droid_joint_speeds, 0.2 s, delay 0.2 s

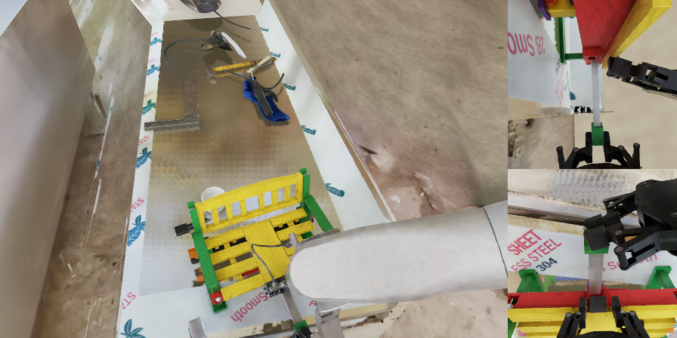R joints 138 17 -127 -115 5 -13 48, 366 -23 98, 34 8 -94, -22 98 0, 32. L joints -54 57 111 -133 -138 -30 -23, 280 -42 64, 54 -84 1, -1 0 100, 14. Camera 121 71 694, 68 -10 -73, -15 -99 0

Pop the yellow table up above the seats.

[-0.04, 0.03, 0.04, 0.02, 0.00, -0.03, 0.05, 1.00, 0.00, 0.00, 0.00, 0.00, 0.00, 0.00, 0.00, 1.00]
